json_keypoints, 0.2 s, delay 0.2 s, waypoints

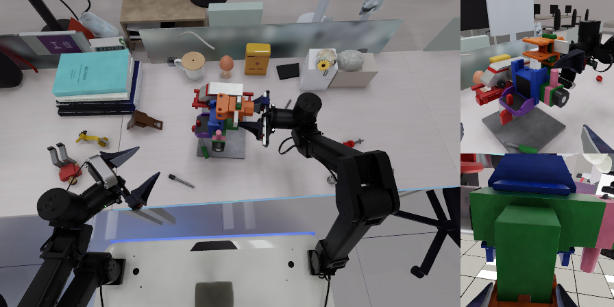R 395 -77 207, 10 99 -1, -99 10 -3, 46. L 244 162 250, 64 -77 0, -77 -64 -1, 86. Camera 32 -29 793, 39 -3 -92, -4 -100 1
{"right": {"points": [382.1, -196.0, 208.6, 427.6, -80.1, 208.3, 361.6, -73.2, 206.2]}, "left": {"points": [167.1, 254.0, 249.4, 203.5, 128.0, 249.5, 284.8, 196.0, 250.3]}}

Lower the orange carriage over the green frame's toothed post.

{"right": {"points": [382.0, -195.0, 191.9, 404.8, -76.8, 190.6, 385.0, -74.6, 190.1]}, "left": {"points": [167.7, 253.7, 249.3, 203.9, 127.6, 249.3, 285.5, 195.9, 250.3]}}
